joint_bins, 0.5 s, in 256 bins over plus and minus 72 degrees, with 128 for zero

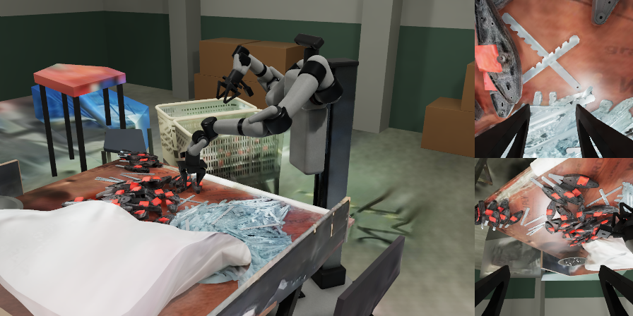R joints 48 80 113 -139 23 -67 -90, 276 -242 351, 57 3 -82, -2 100 1, 89. L joints -52 17 -65 -86 -14 55 -63, 490 11 83, 6 -6 -100, -100 -1 -6, 46. Camera 920 1698 825, -32 -88 -34, -94 35 0

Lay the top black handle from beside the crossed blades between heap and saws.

128 128 128 128 128 128 128 253 127 102 144 171 119 125 124 147
